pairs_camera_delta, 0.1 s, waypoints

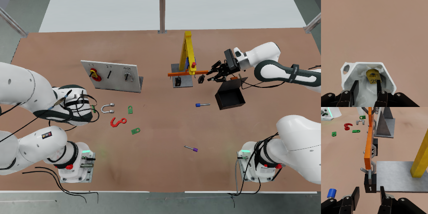R 301 -189 917, -78 29 55, -8 -93 36, 41. L -565 24 897, -35 16 92, 56 -76 34, 35. Camera 935, -1 -36 -93

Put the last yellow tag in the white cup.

R: position x=+0 y=+1 z=+0 rotation rx=-0.1 ry=+0.3 rz=-0.3 grip=+1 | L: position x=+1 y=-30 z=-54 rotation rx=+1.9 ry=-0.4 rz=-0.1 grip=+1
